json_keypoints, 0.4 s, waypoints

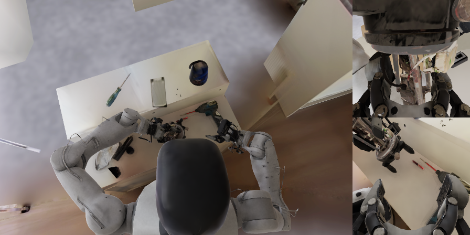R 371 -156 176, 47 82 -32, 87 -49 2, 94. L 334 15 149, -27 -89 -36, 67 -44 59, 63. Camera 70 16 1243, 32 -1 -95, -4 -100 -1
{"right": {"points": [314.8, -255.1, 215.3, 321.0, -128.8, 175.1, 420.3, -183.9, 177.7]}, "left": {"points": [366.4, 121.8, 192.3, 361.4, -3.7, 173.9, 305.7, 32.8, 125.1]}}

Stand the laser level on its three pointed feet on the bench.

{"right": {"points": [312.7, -230.7, 208.2, 301.4, -104.9, 167.8, 406.5, -145.7, 168.7]}, "left": {"points": [368.7, 117.7, 199.1, 363.2, -0.2, 169.0, 327.5, 12.8, 153.0]}}
